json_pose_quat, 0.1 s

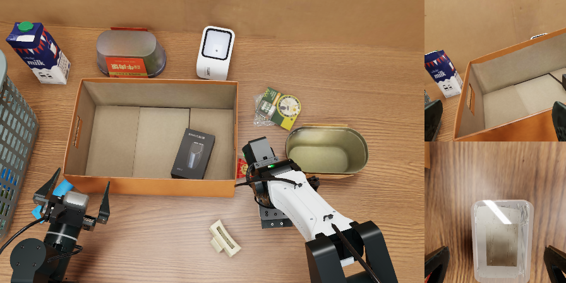R 258 -186 34, 6 -20 -98, -99 -12 -4, 86. L 242 230 189, 99 -13 -10, -15 -95 -28, 94. Camera 64 -44 923, 36 2 -93, 6 -100 0
{"right": {"position": [0.258, -0.186, 0.034], "rotation": [0.055, 0.744, -0.660, 0.089], "gripper": 0.086}, "left": {"position": [0.242, 0.230, 0.189], "rotation": [0.054, -0.726, 0.153, -0.668], "gripper": 0.094}}

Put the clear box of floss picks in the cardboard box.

{"right": {"position": [0.255, -0.190, 0.019], "rotation": [0.072, 0.748, -0.654, 0.082]}}
